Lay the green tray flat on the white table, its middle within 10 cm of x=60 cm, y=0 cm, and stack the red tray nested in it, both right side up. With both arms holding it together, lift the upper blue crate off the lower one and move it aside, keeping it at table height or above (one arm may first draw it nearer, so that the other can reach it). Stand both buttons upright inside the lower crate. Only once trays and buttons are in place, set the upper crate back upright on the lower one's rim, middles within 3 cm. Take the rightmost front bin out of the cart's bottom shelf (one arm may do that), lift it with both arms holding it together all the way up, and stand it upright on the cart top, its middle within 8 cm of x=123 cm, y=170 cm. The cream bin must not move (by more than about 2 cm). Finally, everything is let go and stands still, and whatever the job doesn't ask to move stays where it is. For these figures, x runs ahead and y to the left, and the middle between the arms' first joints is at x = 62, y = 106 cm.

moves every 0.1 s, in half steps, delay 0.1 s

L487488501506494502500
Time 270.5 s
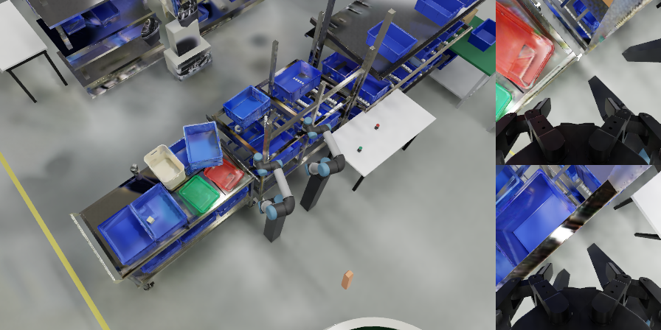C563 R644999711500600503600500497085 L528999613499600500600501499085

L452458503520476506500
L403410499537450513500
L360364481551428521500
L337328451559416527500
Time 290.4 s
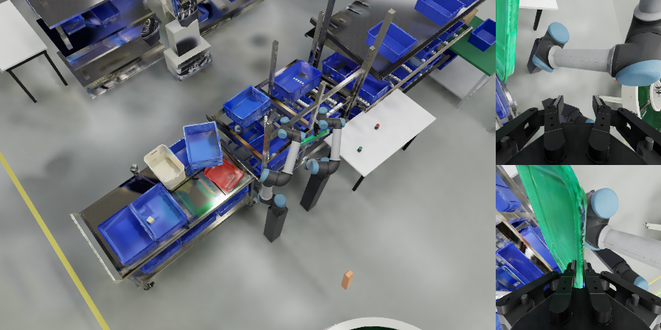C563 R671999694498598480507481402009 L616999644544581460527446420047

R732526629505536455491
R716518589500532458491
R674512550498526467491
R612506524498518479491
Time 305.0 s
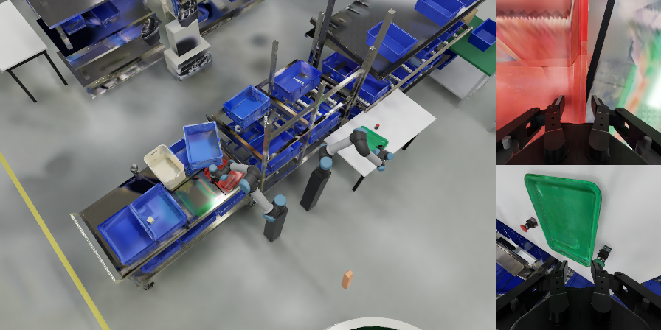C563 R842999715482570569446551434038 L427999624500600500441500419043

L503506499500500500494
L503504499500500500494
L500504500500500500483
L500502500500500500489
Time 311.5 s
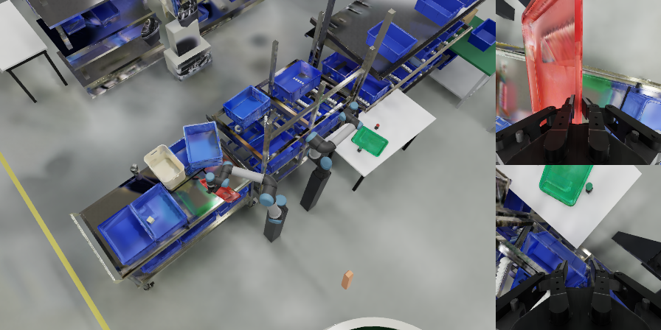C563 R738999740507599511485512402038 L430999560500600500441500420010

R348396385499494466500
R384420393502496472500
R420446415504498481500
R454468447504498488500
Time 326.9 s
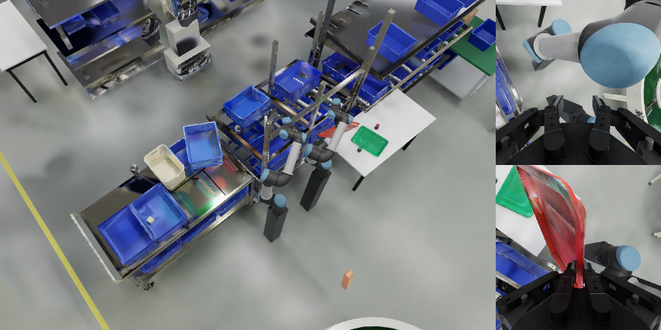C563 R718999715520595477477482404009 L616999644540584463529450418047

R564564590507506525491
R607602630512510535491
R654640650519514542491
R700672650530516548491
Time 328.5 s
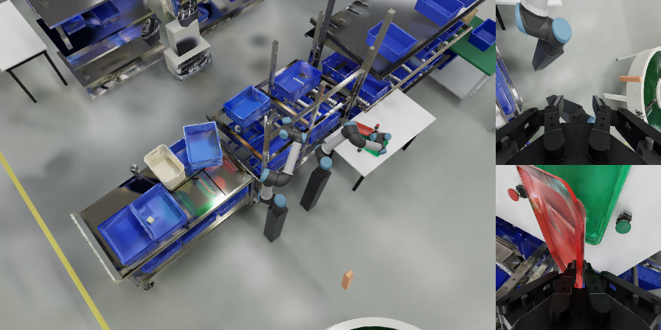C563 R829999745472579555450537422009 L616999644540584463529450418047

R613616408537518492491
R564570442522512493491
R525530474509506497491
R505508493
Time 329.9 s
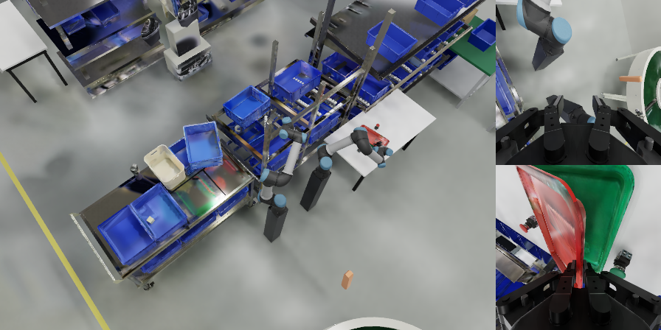C563 R845999732481569570445552434009 L616999644540584463529450418047

R501528506
R499528502
R496530499
R493534495
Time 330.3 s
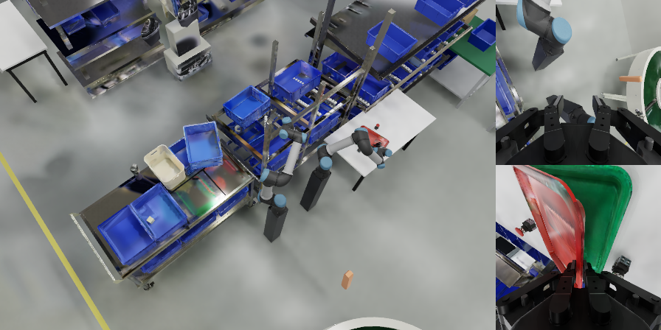C563 R845999732482569570446552434010 L616999644540584463529450418047

R492534494
R493534493
R493534493
R493534493
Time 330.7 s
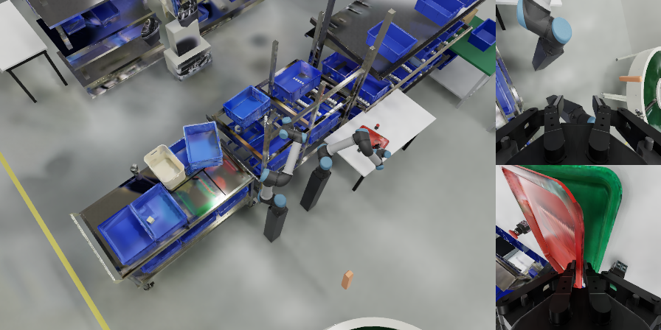C563 R844999731482569570446552434010 L616999644540584463529450418047

R495532494
R495532494
R493534493
R493536493
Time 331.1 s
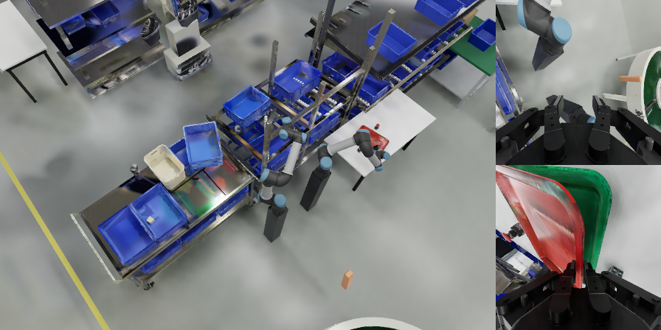C563 R843999730482569570446552434011 L616999644540584463529450418047

R493536493
R493536493
R493530493
R495520494
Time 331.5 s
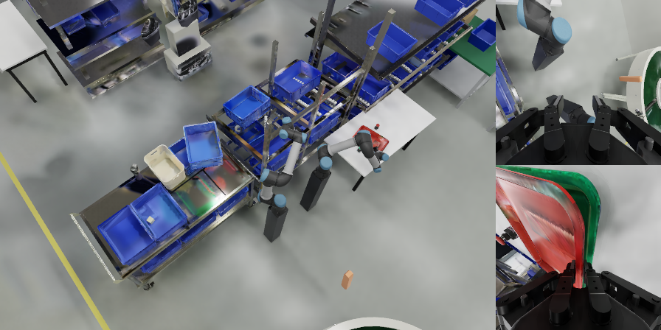C563 R842999729482569570446552434011 L616999644540584463529450418047

R498510496
R499504494500500500519
R499500494500500500519
R501496491500500500520
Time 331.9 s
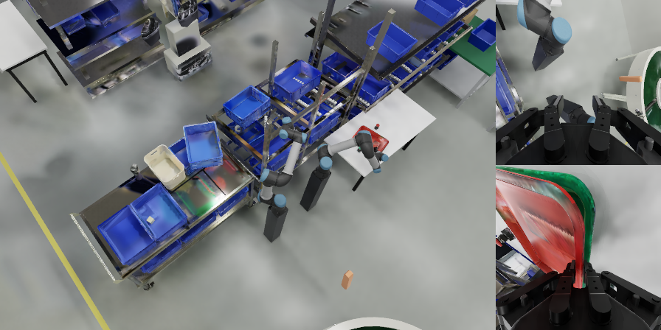C563 R841999728482569570446552434018 L616999644540584463529450418047

R502490490500500500513
R507476476498500499506
R511460464498500499505
R514438456498500499508
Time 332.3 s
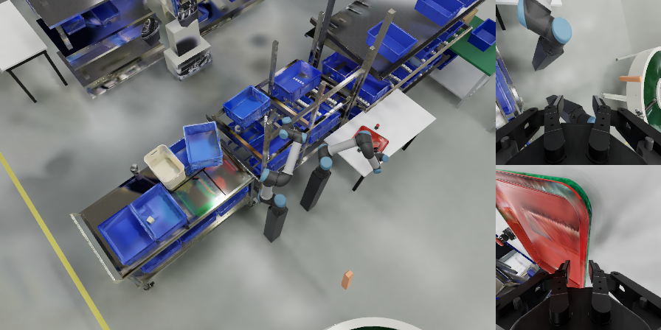C563 R842999725482570569446552434035 L616999644540584463529450418047

R512424457
R512400462
R511384464
R511374464
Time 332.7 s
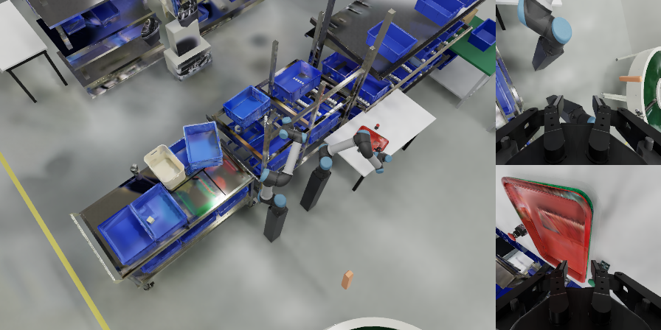C563 R844999718481569569446552434038 L616999644540584463529450418047

R511374464
R509418477
R505462489
R503496499
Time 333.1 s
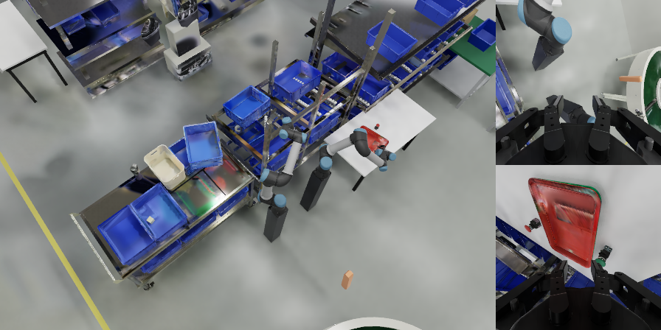C563 R845999713482570569446552434038 L616999644540584463529450418047

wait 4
L495500497501498503500
L479502488503492509500
L455506474505484518500
L430508461508474527500
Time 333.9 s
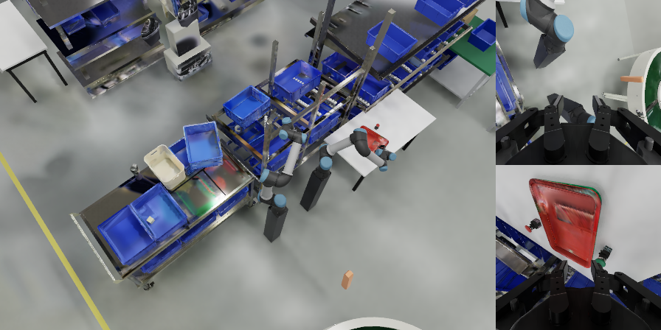C563 R846999713482570569446552434038 L613999642537586466535453419047

L409510452511464534500
L392512445514456539500
L381516440516448540500
L373516437520442541500
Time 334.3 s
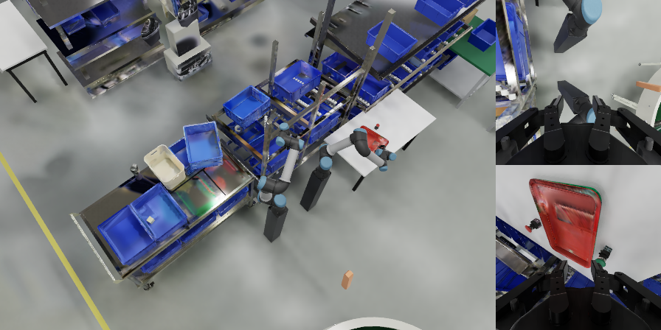C563 R846999713482570569446552434038 L594999632522596480564471429047

L371518437524438539500
L373518441528436537500
L378518445529436532500
L387514449529440528500
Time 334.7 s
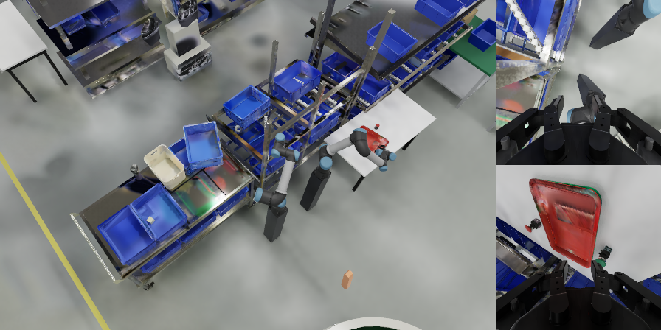C563 R846999713482570569446552434038 L571999622502600502591499459047

L401512453527446524500
L418510460525454517500
L438508470519466511500
L462506481513480506500
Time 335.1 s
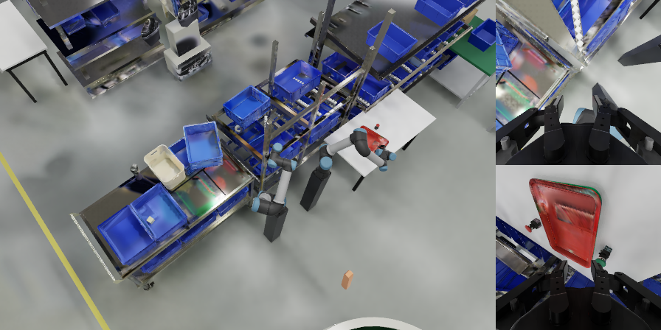C563 R846999713482570569446552434038 L555999614487598516598515490047

L484502491505490503500
L497500498
hold
hold
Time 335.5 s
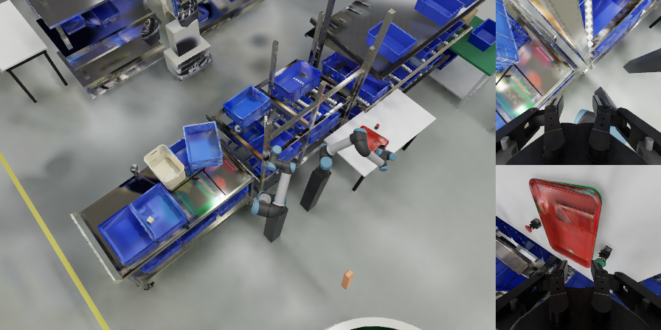C563 R846999713482570569446552434038 L553999613485597517599516494047

hold
L500502500501498498500
L499504504503488495500
L496508509505474489500
L494512515509460484500
L491516520510448478500
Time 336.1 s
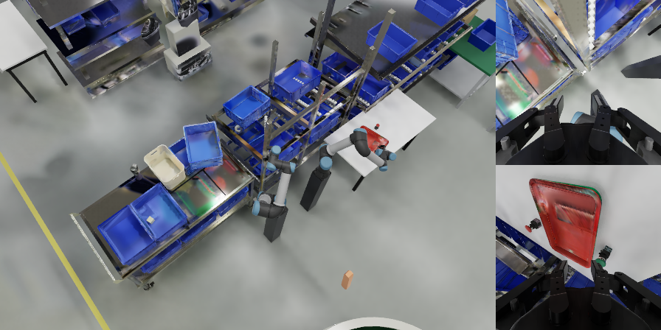C563 R846999713482570569446552434038 L553999615488598518599510508047

L486518527512436472500
L478520531513428467500
L471522536514420466500
L461522536515416464500
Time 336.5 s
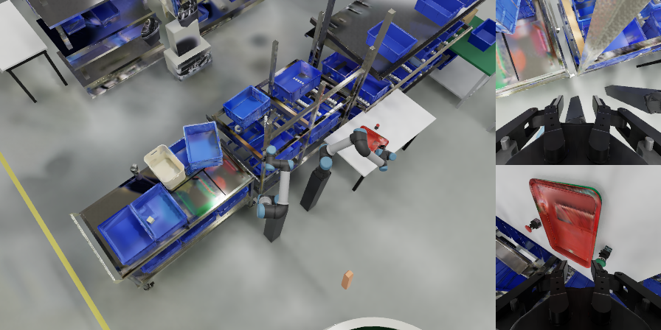C563 R846999713482570569446552434038 L549999620498597524586490550047

L451520536517412461500
L441518532518410459500
L433516529520410458500
L425516524520412458500
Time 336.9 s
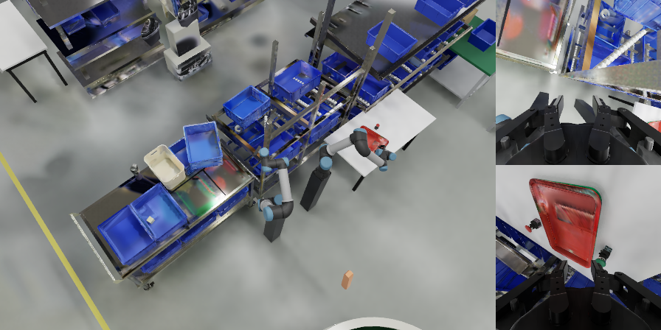C563 R846999713482570569446552434038 L539999626505593537541465584047

L420514517520416458500
L418512509520420458500
L420508500520426460500
L422506493518432464500
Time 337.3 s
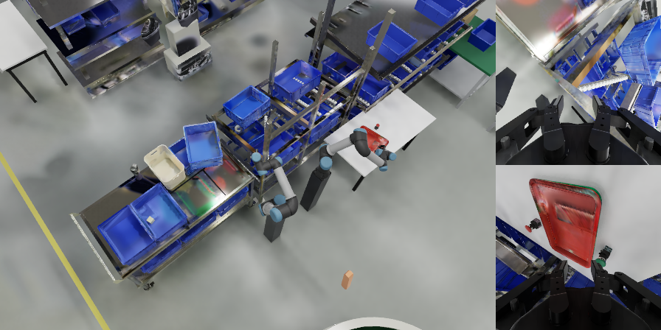C563 R846999713482570569446552434038 L524999628506585552483450585047

L429506490517442468500
L438504488515450471500
L449504486514460476500
L460502487510470482500
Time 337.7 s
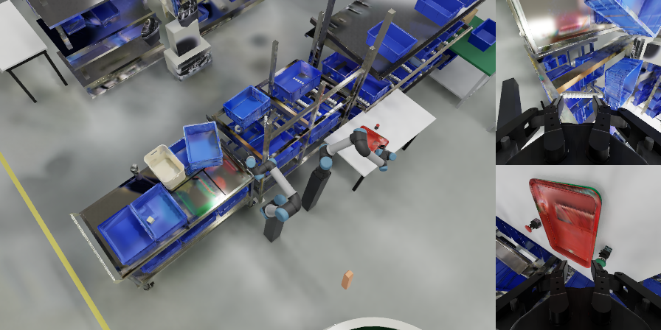C563 R846999713482570569446552434038 L513999626502579562448448568047

L477504491505482489500
L490504498501494496500
L497504501
hold
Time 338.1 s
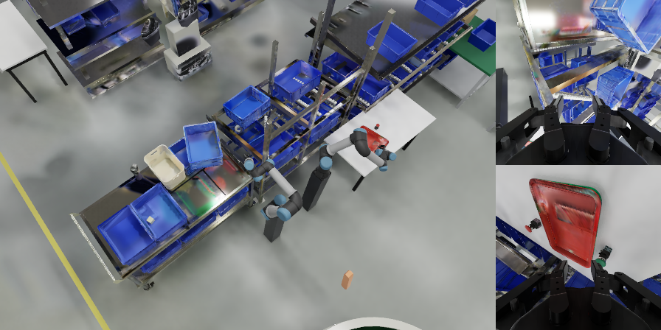C563 R846999713482570569446552434038 L510999625501577564441449563047

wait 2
L494500501498498499500
L484504509495492497500
L466506518487484491500
L450512531480474486500
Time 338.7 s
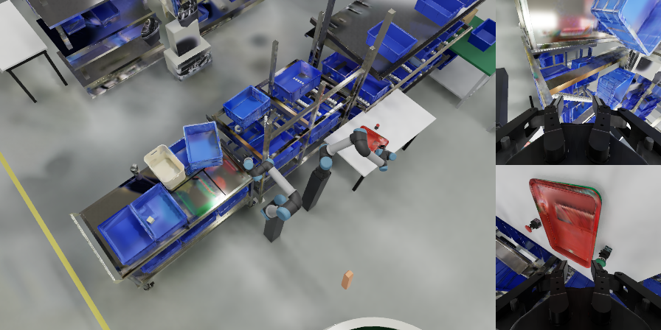C563 R846999713482570569446552434038 L507999627500579561437453561047

L434516539474466485500
L424522547470460484500
L413528552465456483500
L406534559461450485500
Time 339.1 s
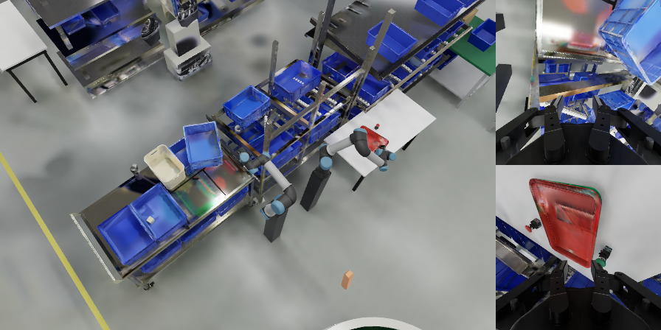C563 R846999713482570569446552434038 L494999634497589545419471551047

L401542563459446489500
L401546565456444494500
L403550567457444499500
L405554568458446505500
